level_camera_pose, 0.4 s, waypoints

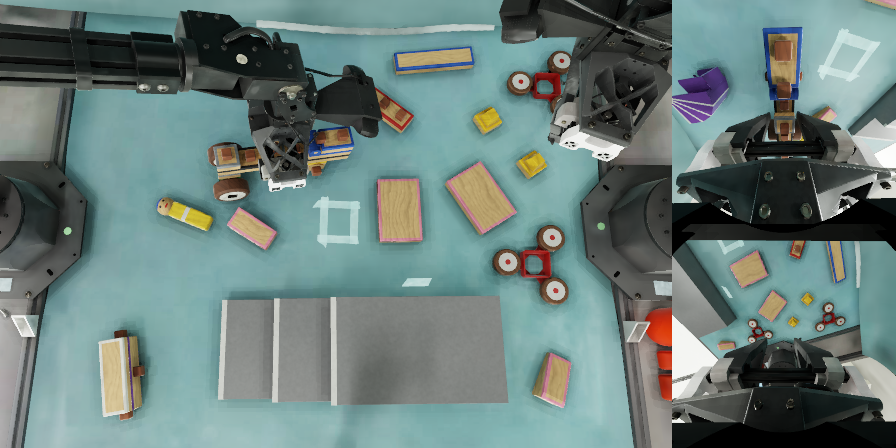R 251 434 214, 1 100 0, 36 0 93, 46. L -82 607 235, -18 98 -3, 21 1 -98, 46. Camera 668, 1 98 21, 100 -1 0
R563609304501600500536500593046 L479652309482598497521501402046

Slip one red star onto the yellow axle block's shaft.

R563609304501600500536500593047 L479652309482598497521500402001
